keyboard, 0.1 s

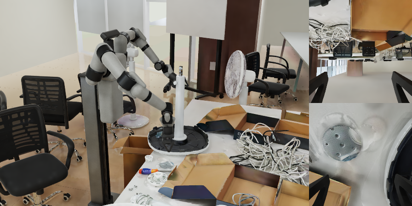R 83 864 1632, 6 100 1, 3 -2 100, 90. L 216 656 2127, 75 57 -33, 41 0 91, 88. Camera 965, 0 34 94, 100 0 0

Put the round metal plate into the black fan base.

R> a3 s11 e1
